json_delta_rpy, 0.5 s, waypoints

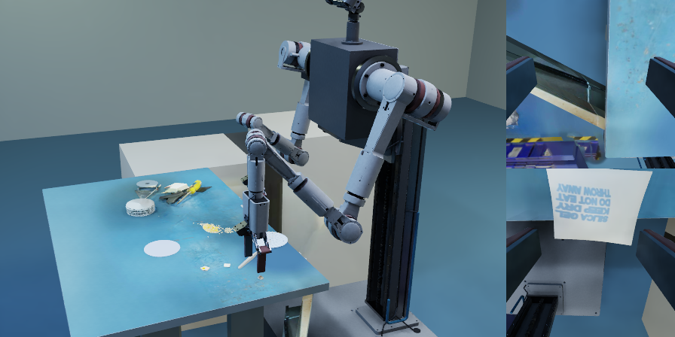R 252 -198 7, 1 0 -100, 3 -100 0, 69. L 478 408 127, 2 0 -100, 3 -100 0, 78. Camera 945 1676 883, -32 -88 -34, -94 34 0

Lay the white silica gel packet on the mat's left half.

{"right": {"position": {"x": -1.0, "y": -1.3, "z": -6.6}, "rotation": {"roll": 0.1, "pitch": 0.2, "yaw": -0.3}, "grip": 0.58}, "left": {"rotation": {"roll": -0.1, "pitch": 0.0, "yaw": 0.0}}}
